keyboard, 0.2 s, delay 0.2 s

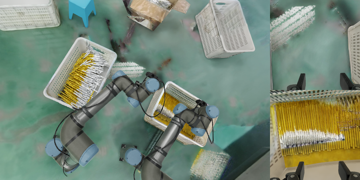R 649 1140 125, 2 100 5, 83 1 -56, 60. L 308 1117 307, 10 97 21, 89 1 -45, 59. Camera 1503, 21 95 24, 98 -22 0

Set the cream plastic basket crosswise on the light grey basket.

R> d12 s4 x1 L> d8 f1 s3 x1
